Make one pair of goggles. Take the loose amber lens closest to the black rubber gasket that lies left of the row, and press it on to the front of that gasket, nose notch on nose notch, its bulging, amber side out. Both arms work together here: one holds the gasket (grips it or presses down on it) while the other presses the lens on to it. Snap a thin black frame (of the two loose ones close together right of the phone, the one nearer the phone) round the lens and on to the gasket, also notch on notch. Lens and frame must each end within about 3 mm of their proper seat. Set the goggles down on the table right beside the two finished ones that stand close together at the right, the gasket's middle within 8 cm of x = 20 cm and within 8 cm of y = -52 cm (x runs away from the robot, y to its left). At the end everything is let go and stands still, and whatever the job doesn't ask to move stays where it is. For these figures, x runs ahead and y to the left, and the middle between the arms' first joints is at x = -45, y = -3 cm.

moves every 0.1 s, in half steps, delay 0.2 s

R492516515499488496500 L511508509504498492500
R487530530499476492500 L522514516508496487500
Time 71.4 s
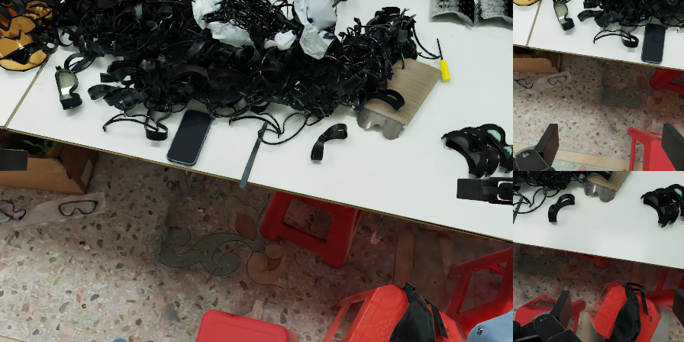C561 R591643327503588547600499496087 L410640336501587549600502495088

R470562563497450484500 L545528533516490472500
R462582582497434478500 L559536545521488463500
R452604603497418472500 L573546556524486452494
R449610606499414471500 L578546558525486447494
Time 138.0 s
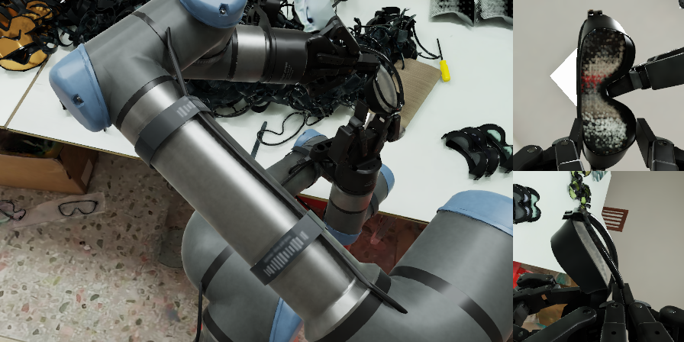C561 R549624370595526517522405521002 L552634362503405532415480450049

hold
hold
hold
hold
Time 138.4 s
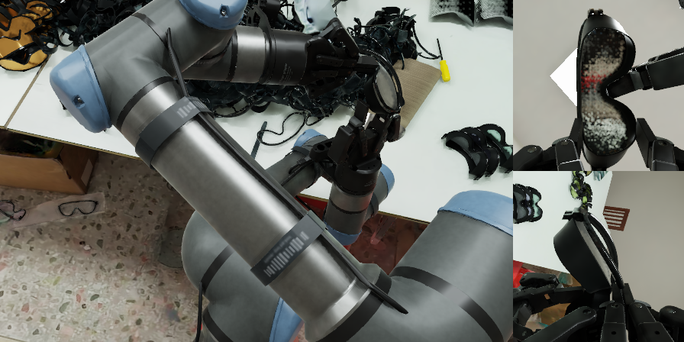C561 R549625370595526517522405521002 L552634362503405532415480450049

R503498501
R503496501
R503496501499500503514
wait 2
R500500500502500499493
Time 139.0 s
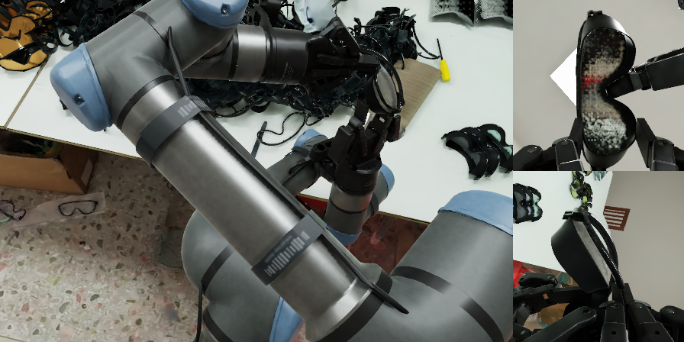C561 R549624370595527517523405521013 L552634362503405532415480450049

R500500500502500499490
R500500500500500500491
hold
hold
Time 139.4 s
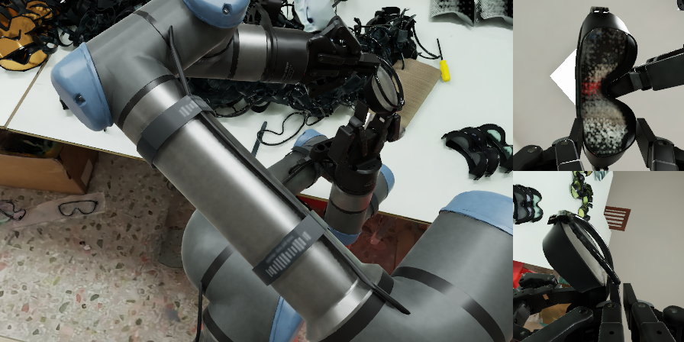C561 R549624370595526517523405521006 L552634362503405532415480450049

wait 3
R500502500
R497502499
R497502497
R494500496
R492498494
R489496493
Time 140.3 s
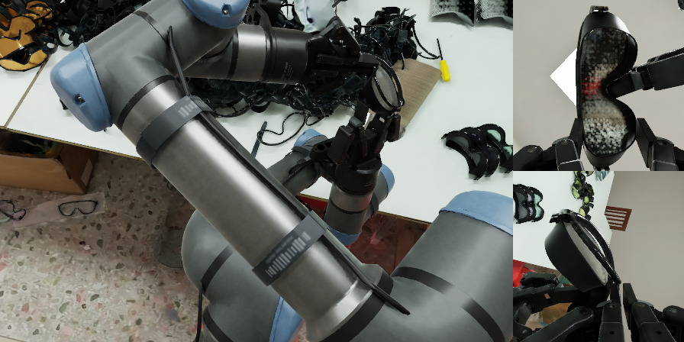C561 R549624370595527517523405521006 L552634362503405532415480450049

R485494492
R481494494
R478494492
R479494494
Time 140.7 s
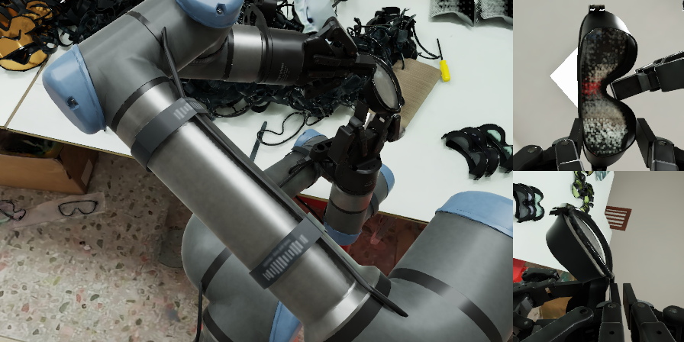C561 R546623368595527517523405521006 L552634362503405532415480450049

R481494494
R489496497
R496500499
hold
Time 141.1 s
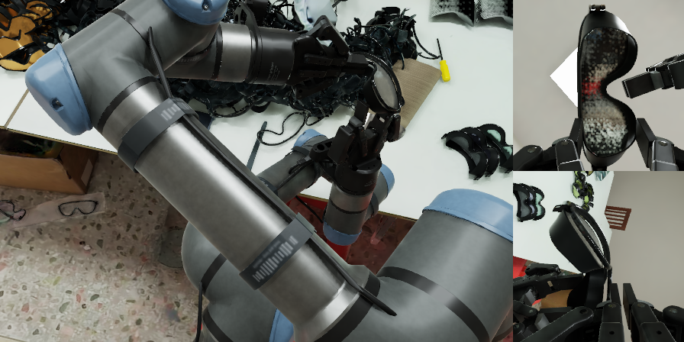C561 R543622367595527517523405521006 L552634362503405532415480450049

hold
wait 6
R498504501502494499517
R496508501504488499517
R496512499506476500532
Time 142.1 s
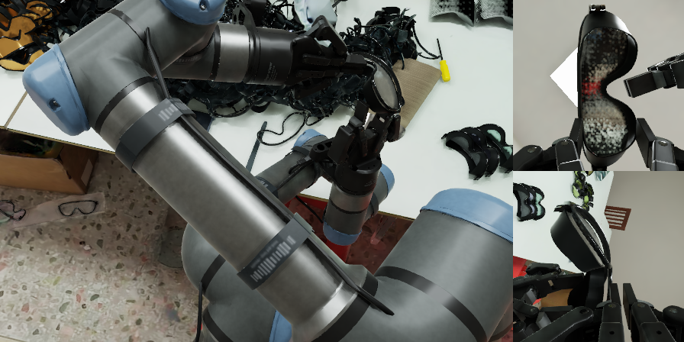C561 R543622367595526518523405521007 L552634362503405532415480450049

R495514497509468501520
R495516497509464503516
R496516499509468503500
R505510503505480503500
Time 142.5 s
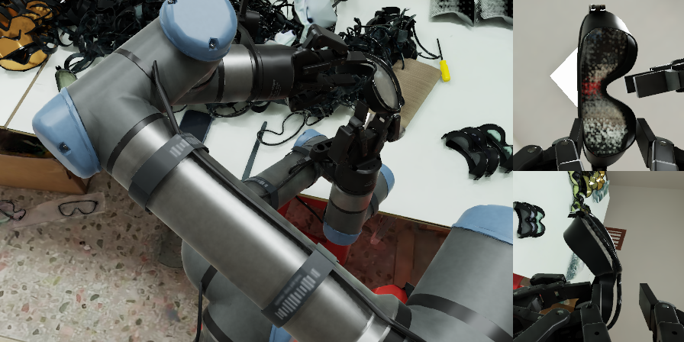C561 R542625367590525536519404520040 L552634362503405532415480450049

R513508506503488501500
R525506513
R533508516
R535506516
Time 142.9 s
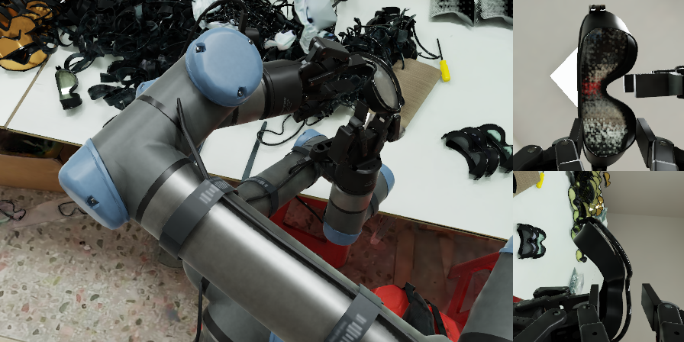C561 R544628369586525545518404520040 L552634362503405532415480450049

R530506513
R522502508
R515500506
R507498502
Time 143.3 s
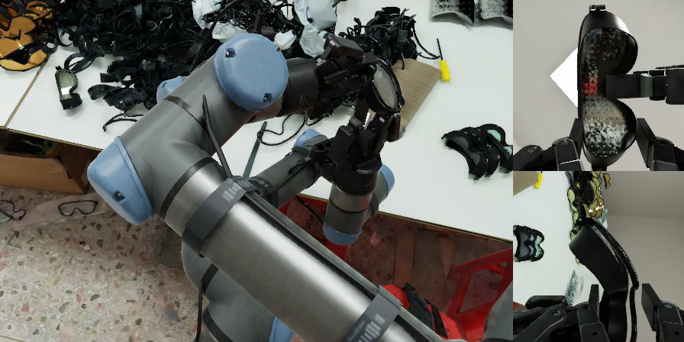C561 R549629372586525545518404520040 L552634362503405532415480450049

R504498501
hold
hold
hold
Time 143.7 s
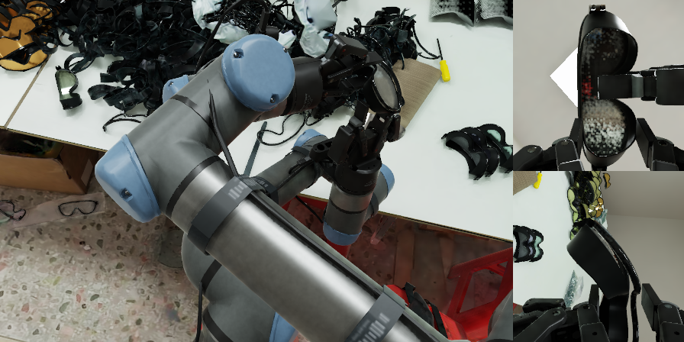C561 R550629372586525545518404520040 L552634362503405532415480450049

hold
hold
R499502498500500500460
R497504499500500500460
R497504499500500500461
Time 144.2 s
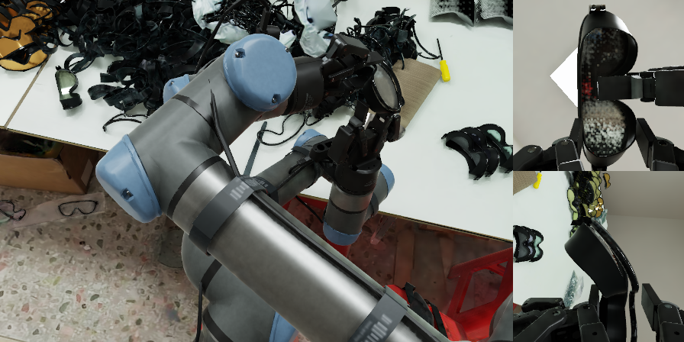C561 R550629372586525545518404520038 L552634362503405532415480450049

R498502501502500499476
R498500501500500500480
R498500501500500500481
R498502501497500499481
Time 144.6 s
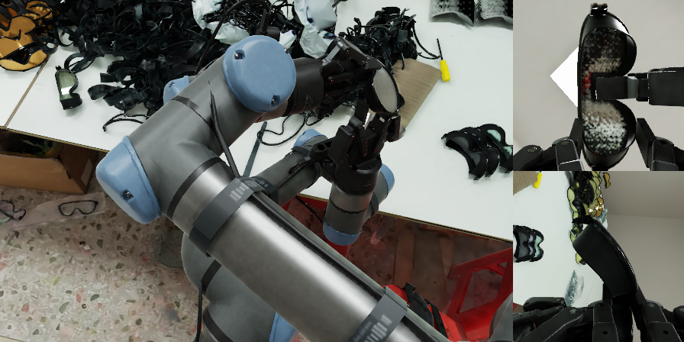C561 R550629372586525545518404519019 L552633362503405532415480450049

hold
hold
hold
hold
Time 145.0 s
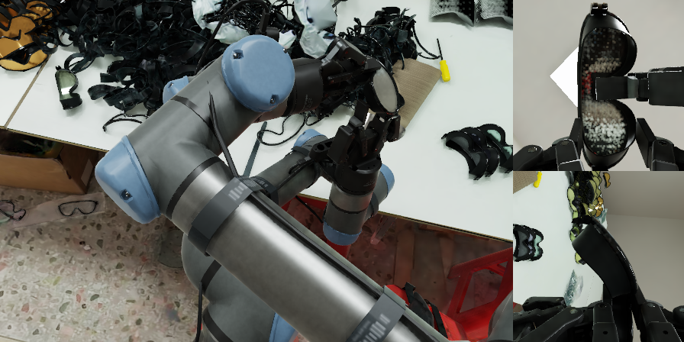C561 R550629372586525545518404520019 L552633362503405532415480450049

L502500499500500500516
L502500499500500500516
L501504497500500500516
L499508498500500500510
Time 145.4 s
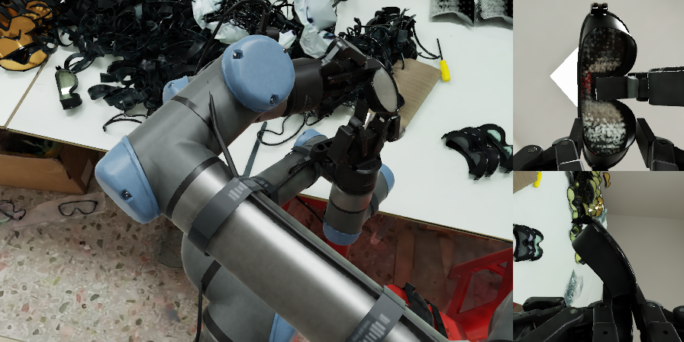C561 R550629372586525545518404520019 L552633362503405532415481450055

R505488503 L499516496
R508478504 L501522496
R520460510499500503490 L500524494
R530452515499500504490 L501520496
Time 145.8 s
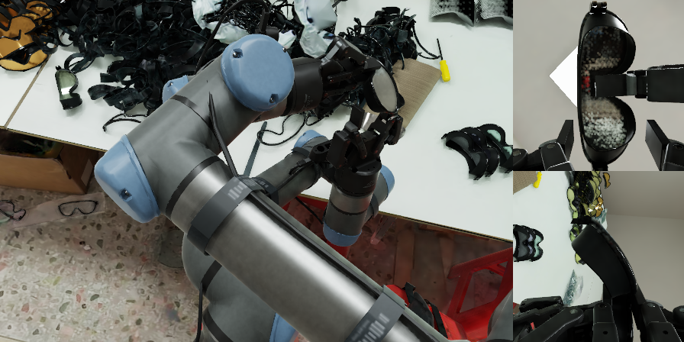C561 R550628372586525545518404520019 L552635361503405532415481450065

R563468523494500515490 L491516497499500504500
R585494528491502522490 L483514499498500507500
R620534536483502531490 L459516497497500518500
R632558540480502536490 L441516494495502523500
